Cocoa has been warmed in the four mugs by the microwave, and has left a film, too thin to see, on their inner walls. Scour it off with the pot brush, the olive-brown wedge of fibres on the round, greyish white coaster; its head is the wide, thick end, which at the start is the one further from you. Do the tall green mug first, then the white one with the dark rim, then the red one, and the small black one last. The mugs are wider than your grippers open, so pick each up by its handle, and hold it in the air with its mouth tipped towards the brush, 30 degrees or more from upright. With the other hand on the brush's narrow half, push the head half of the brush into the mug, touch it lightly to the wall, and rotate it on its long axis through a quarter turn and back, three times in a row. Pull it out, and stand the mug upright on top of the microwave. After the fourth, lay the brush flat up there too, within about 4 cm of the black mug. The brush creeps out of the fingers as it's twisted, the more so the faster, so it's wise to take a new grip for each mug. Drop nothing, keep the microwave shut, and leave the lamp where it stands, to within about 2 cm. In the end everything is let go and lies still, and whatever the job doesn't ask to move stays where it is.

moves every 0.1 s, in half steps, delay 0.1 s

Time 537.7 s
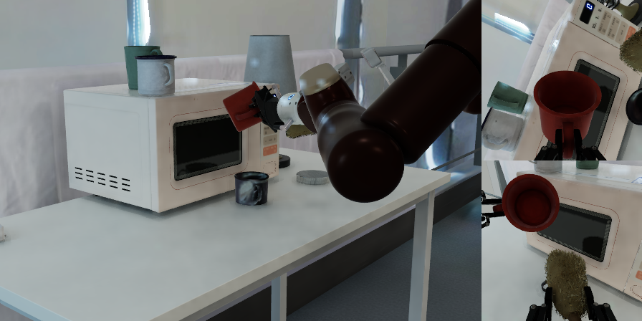C512 R541558599403522502502499600039e692535596 L506542573456513589546588510014e539538429

R521538555500510500490e514506486 L485430522514490468490
R521540553500510500490e512508485 L483430524514490470490
R521538553498512502490 L479432525512490469490
R520538551498512500490 L476436527512490467490
R518538551498510500490 L470438528514488468490
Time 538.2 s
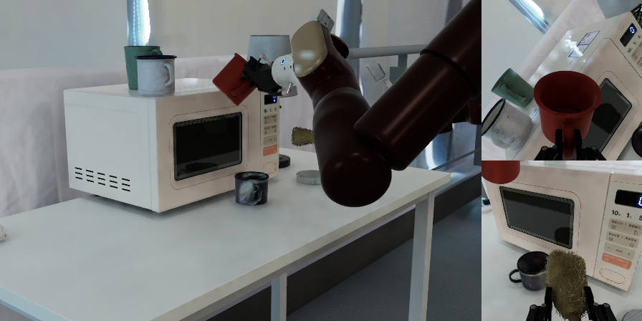C512 R546566614403521512512499599039e694536594 L502527579452519586569568524014e539542442

R517536553500510502490 L470444532514488468490
R517538553500510500490 L465450536512488467490
R518540551498510500490 L461458539512490467490
R515536552500510502490 L458464541512490467490
R515538552500512500490 L454476540512488467490
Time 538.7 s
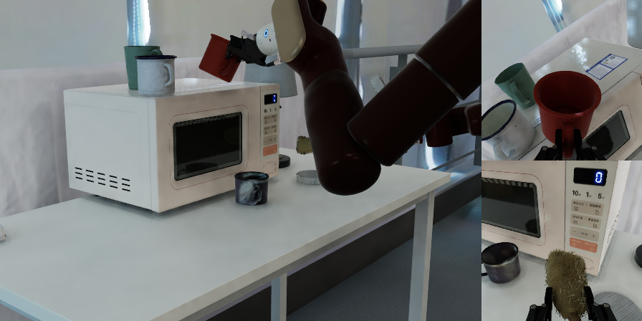C512 R551575629404519522522499598038e694538593 L493516587450525583583541537014e540544463

R515538552500512500490 L454482542512488467490
R514538550500510502490 L454500542511488465490
R512540546498510502490 L456506541510488467490
R507528527498506500490 L473506525507494481490
R504524519500502500490 L480512518506496487490
